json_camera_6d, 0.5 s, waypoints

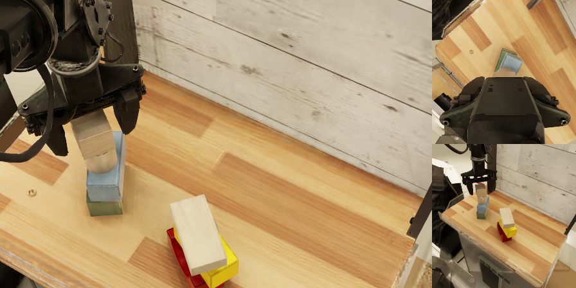R -105 -13 607, -1 53 85, 91 -34 22, 48. Camera 612, 0 -55 -84
{"arm": {"position": [-0.105, -0.013, 0.607], "rotation": [-0.407, -0.774, 0.485, 0.913, -0.341, 0.222], "gripper": 0.048}}

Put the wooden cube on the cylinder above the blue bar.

{"arm": {"position": [-0.105, -0.025, 0.587], "rotation": [-0.407, -0.776, 0.481, 0.913, -0.343, 0.219], "gripper": 0.052}}
